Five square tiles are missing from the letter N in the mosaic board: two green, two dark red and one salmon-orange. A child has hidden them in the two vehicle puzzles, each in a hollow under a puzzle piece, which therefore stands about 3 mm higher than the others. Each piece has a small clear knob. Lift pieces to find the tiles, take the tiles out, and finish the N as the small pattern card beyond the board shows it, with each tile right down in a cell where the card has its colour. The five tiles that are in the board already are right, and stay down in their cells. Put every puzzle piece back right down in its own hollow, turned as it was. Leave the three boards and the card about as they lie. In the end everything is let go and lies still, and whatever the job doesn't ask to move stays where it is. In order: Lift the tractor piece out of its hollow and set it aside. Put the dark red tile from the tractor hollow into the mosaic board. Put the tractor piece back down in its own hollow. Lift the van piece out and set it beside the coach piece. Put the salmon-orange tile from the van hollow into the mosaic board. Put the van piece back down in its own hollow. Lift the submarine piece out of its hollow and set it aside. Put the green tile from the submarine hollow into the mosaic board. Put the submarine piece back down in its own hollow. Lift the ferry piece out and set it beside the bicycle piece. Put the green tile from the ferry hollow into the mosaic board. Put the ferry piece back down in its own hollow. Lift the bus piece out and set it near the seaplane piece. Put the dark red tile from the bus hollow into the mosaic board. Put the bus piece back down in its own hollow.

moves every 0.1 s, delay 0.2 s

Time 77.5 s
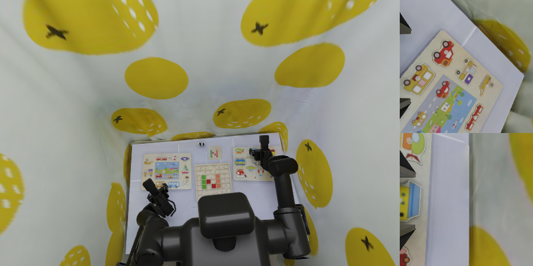C565 R579800359497581559600500505059e593753252 L430792299465582545579500561079e422736195

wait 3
R499507500499500500473
R499513500499500500473
R500515499500500499469
R500515499500500499484
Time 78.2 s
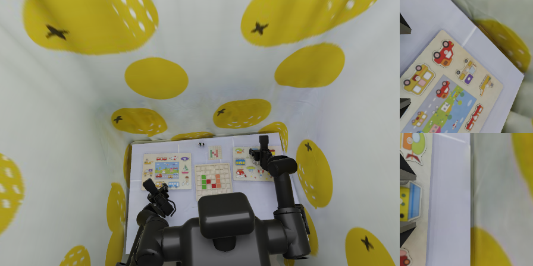C565 R579802359497581558600500505038e593753251 L430792299465582545579500561079e422736195

R500511497499500500485
R500505498499500500491e507497500
R500501499500500500484e507497500
R501501500500500500488
